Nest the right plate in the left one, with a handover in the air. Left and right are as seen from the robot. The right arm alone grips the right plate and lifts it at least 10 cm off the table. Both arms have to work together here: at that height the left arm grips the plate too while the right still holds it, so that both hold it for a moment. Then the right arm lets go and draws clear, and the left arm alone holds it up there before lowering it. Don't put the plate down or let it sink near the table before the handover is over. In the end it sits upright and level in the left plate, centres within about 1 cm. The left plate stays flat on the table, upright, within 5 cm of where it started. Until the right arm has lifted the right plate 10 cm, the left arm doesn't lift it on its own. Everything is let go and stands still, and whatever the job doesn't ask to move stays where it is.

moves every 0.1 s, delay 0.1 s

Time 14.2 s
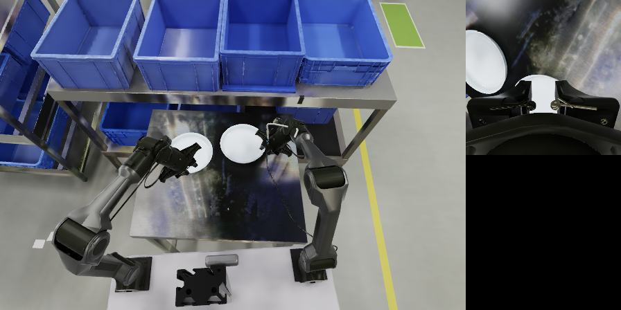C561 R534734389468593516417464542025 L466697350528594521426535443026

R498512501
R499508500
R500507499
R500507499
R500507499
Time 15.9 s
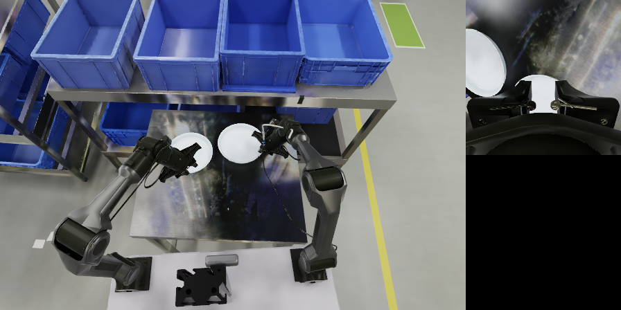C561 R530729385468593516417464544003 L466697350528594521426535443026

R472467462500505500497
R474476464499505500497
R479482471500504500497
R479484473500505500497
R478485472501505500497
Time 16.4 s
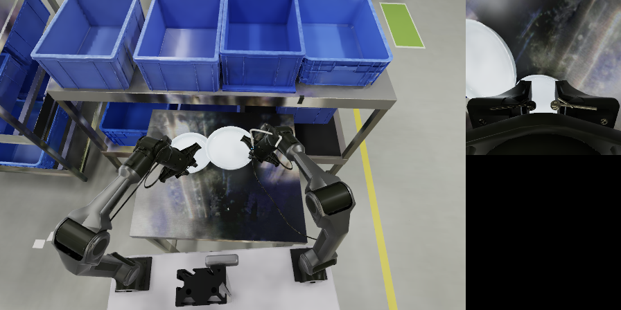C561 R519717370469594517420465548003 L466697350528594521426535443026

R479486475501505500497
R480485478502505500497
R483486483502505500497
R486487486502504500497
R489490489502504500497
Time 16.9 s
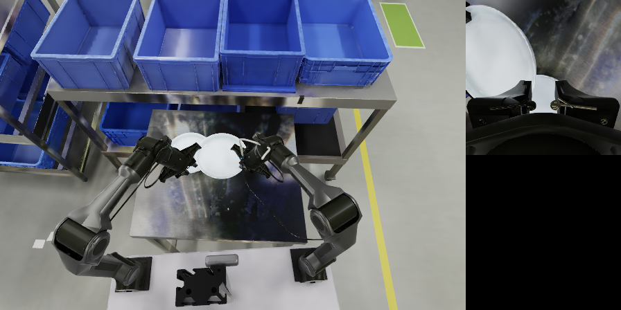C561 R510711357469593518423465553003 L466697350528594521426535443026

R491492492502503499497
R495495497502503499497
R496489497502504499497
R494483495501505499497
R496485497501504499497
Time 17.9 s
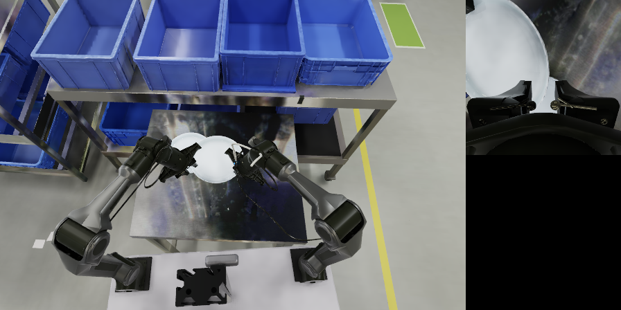C561 R506706351471594519426465557003 L466697350528594521426535443026

R500496507
R500498505
R500499503
R500501502
hold
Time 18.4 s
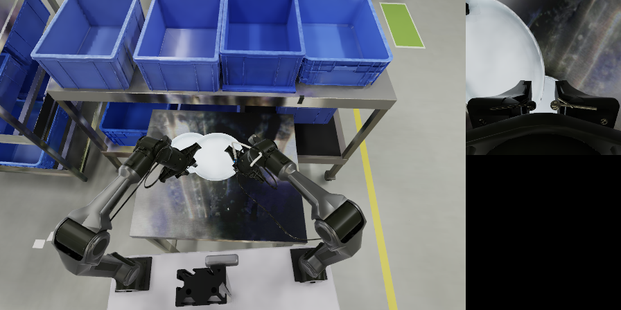C561 R506704352471593521426464557003 L466697350528594521426535443026

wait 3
L502506501
L504510502
L505512503
L505513503
L505513504501499501500
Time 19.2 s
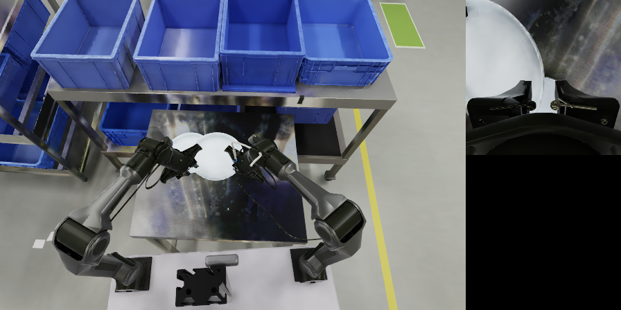C561 R505704352471593522426464557003 L467699351529593522426536444026

L505513504
L504512504
L502512505
L501511504
L500508504
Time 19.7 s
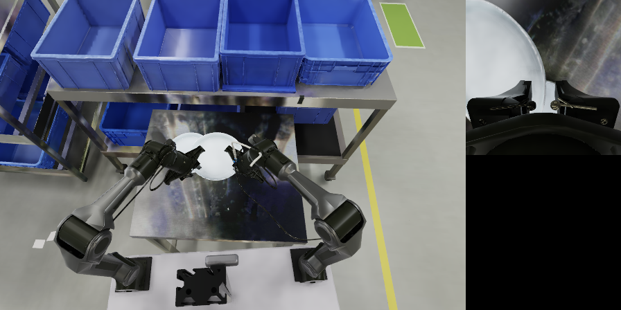C561 R505705352471593522426464557003 L469702351529593522426536443026

L500506503
L499504503
L499504503
L499504503
L499504503
L499503502500500501474
L500502502500500500474
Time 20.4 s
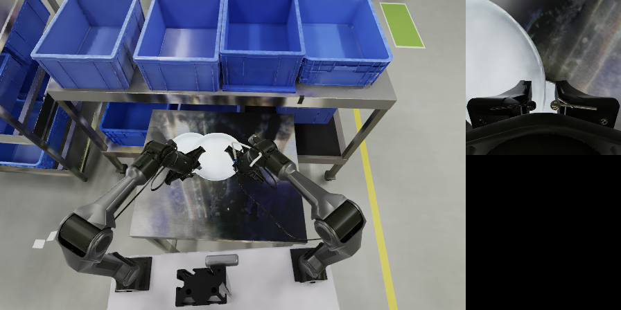C561 R505705352471593521426464557003 L469704351528593522426536443018

L500501501500500500488
hold
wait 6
R500499500500499500521
R500499500500500500521
R500499500500499500514
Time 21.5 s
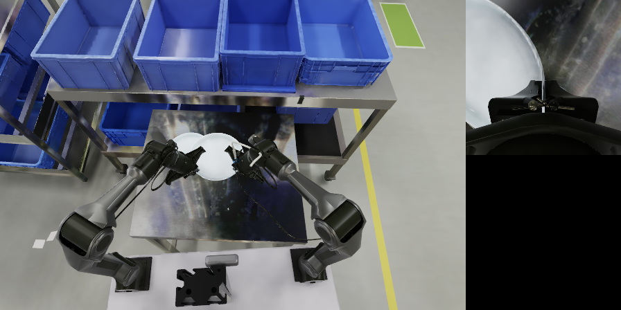C561 R506705352471593521426464557016 L469705352528594522426535443003

L500498500
L500498500
L500498500
R505491497 L500498500
R509483494 L500498500
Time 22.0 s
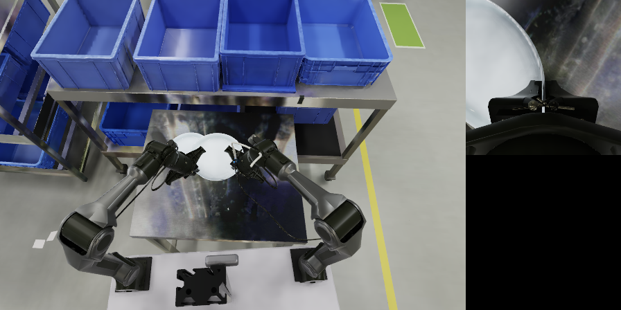C561 R506705352471593522425464556023 L469705352527594522426535443003

R520477488503500501510
R529476484506501503510
R531481483506501503500
R534492482505500503505
R536499483505500503505
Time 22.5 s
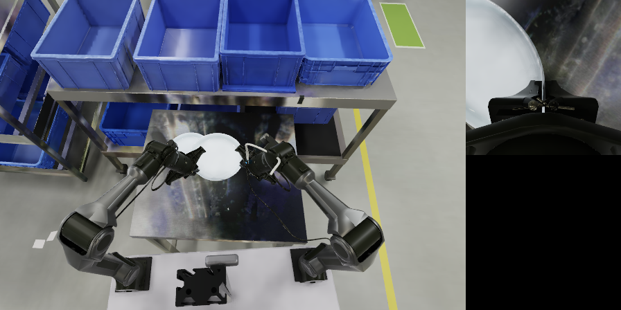C561 R515695348468590528427457553033 L469705352527594522426535443003

R534503485505500503500
R533506487505500503500
R533509488505500503500
R521509492502499502500 L490499508
R509507497 L480500516500501500497
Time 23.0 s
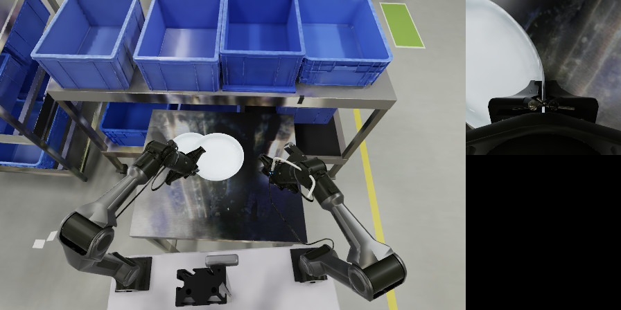C561 R530694342464586536429450550036 L469705352527594522426535443003

R500506501 L472501523500502500497
R499507501 L469504526
R498508501 L468508526498503500497
R498508501 L479508516498503500497
R498507501 L480510516498503500497
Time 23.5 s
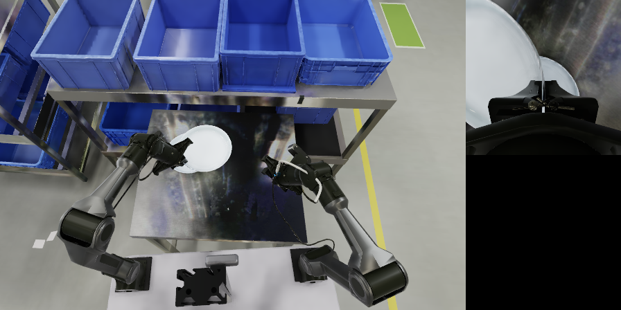C561 R531694341462585536429449548036 L455705362528593524425536445003

R499505502 L478512518498503499497
R500504502 L473514523498503499497
R500502501 L480511515498502499497
L482514514498503499497
L482518514498503499497
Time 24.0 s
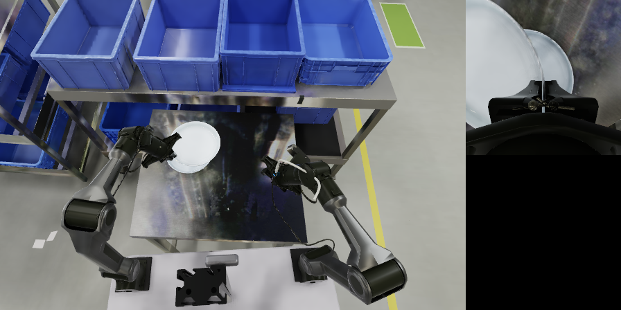C561 R531696341462586535429449549036 L446709369528593523423536447003

L481521516498504498497
L484517514498502498497
L490516510
L496515507500501498497
L498515505
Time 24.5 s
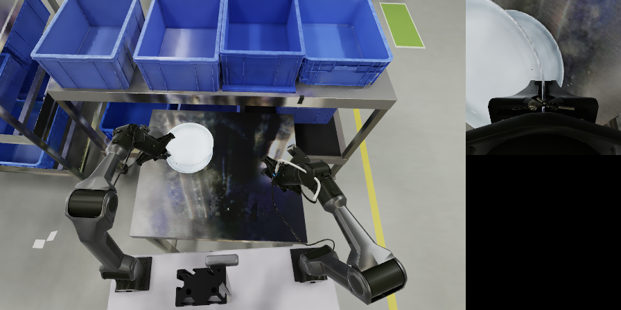C561 R531696341462586535429449549036 L438717375529594520421535449003

L499515502
L499514500
L500511499498500498497
L500510499498500498497
L500509499498500498497
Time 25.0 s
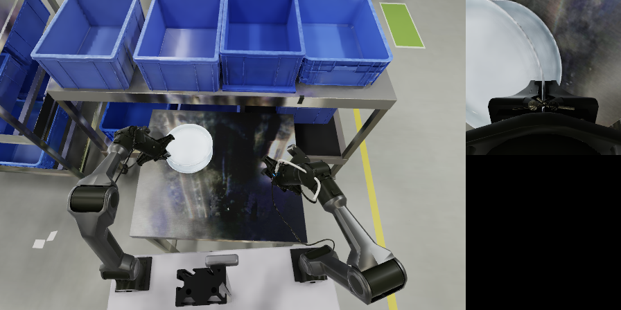C561 R531696341462586535429449549036 L437722377529593521421536451003

L500510498498500498497
L501508497498500498497
L501505497498500498497
L502503497498500497497
L502502496498499497497
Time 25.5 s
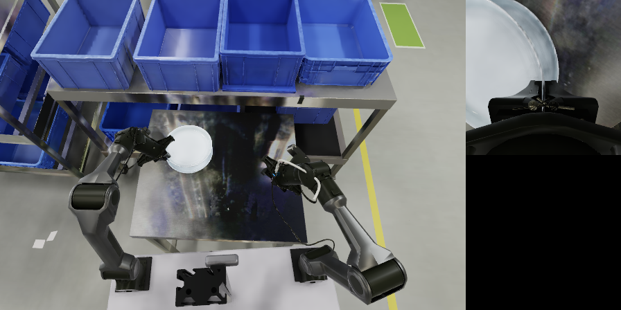C561 R531696341462586535429449549036 L436725377529594521420535451003

L503501496498499498497
L503501496498499498497
L503501497
L502500497
L501500497
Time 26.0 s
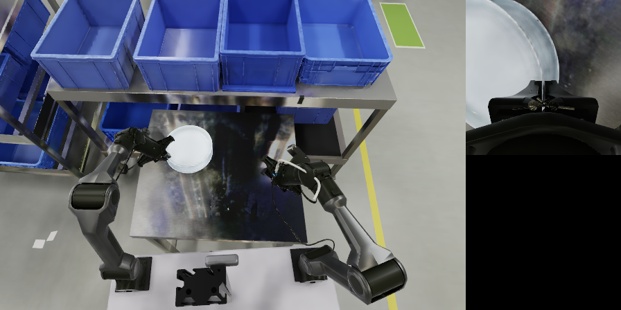C561 R531696341462586535429449549036 L436725377530593520421536450003

L500500497
L500500498
hold
hold
hold
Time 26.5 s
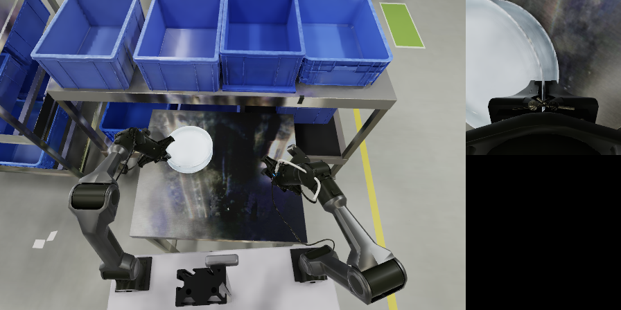C561 R531696341462586535429449549036 L437725376531593519421536450003

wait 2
L499508500
L498518499499500500497
L498522499
L498524501
L498519502
L499513503
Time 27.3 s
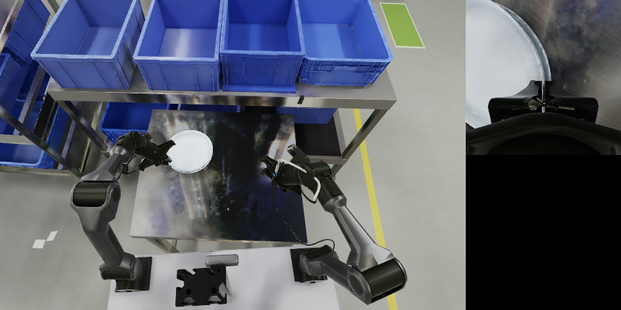C561 R531696341462586535429449549036 L436731375531593517422536449003

L499508502
L499504502
L499503502
L499503502
L499503502501500500514
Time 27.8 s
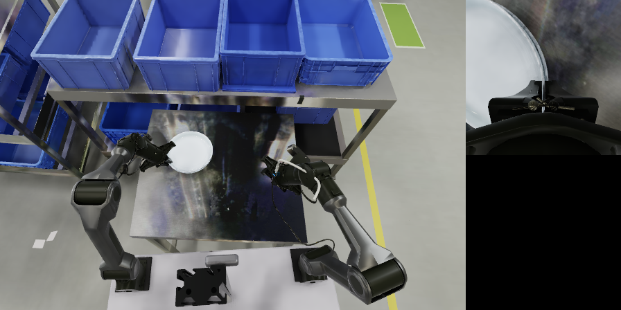C561 R531696341462586535429449549036 L436733375531593518422536449003

L499503502501500500513
L500502501501500500509
L500503499
L500503498
L500502499
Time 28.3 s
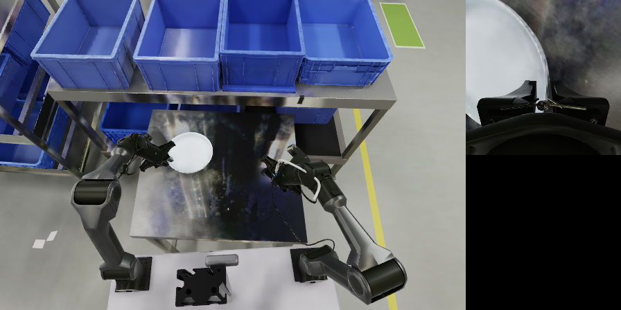C561 R531696341462586535429449549036 L436733376531593519422537450015

L497491497
L493481495
L484465489499500500510
L477450484500501501510
L475447483500501501509
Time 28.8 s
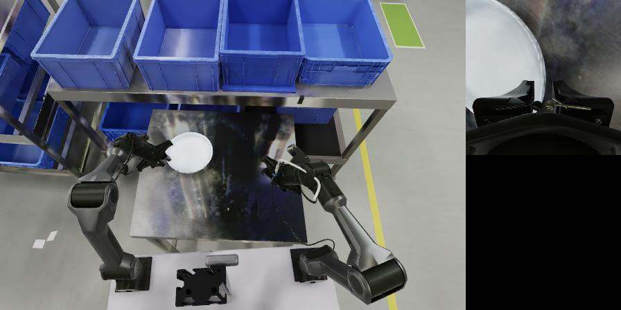C561 R531696341462586535429449549036 L433728374532593519422537449022

L475452484500501501505
L484470488
L492485493
L497494497
L499496498
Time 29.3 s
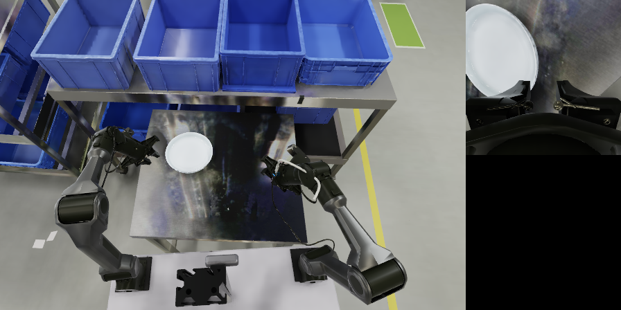C561 R531696341462586535429449549036 L426715370532593519422537449029

L500496498
L500496498
L500496499
L500497500
hold
hold
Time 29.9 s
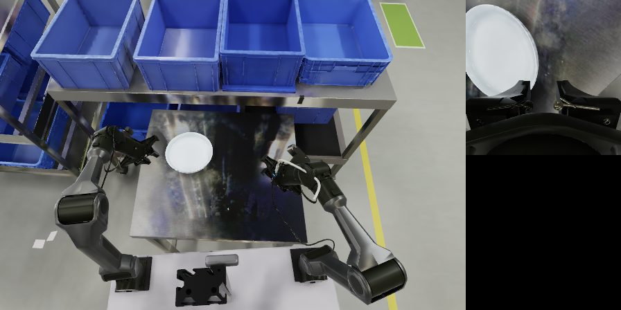C561 R531696341462586535429449549036 L426714370531593519422536450029

hold
hold
hold
hold
hold
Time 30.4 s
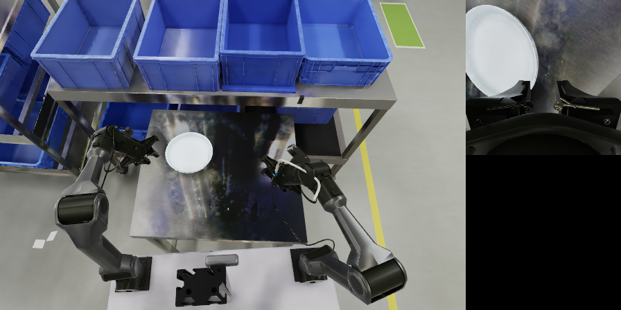C561 R531696341462586535429449549036 L426714370531593519421536450029

hold
hold
hold
hold
hold
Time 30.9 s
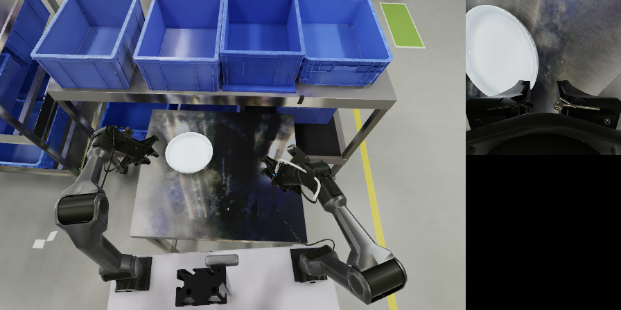C561 R531696341462586535429449549036 L426714370531593519421536450029

hold
hold
hold
hold
hold
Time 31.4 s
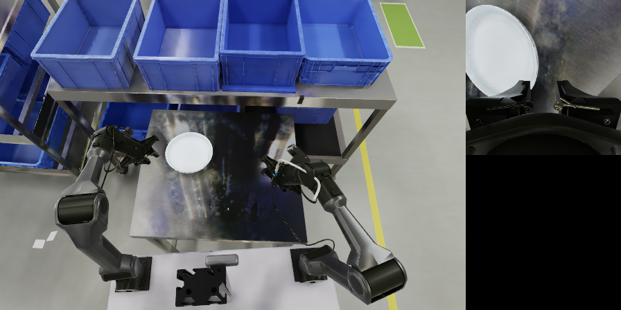C561 R531696341462586535429449549036 L426714370531593519421536450029

done
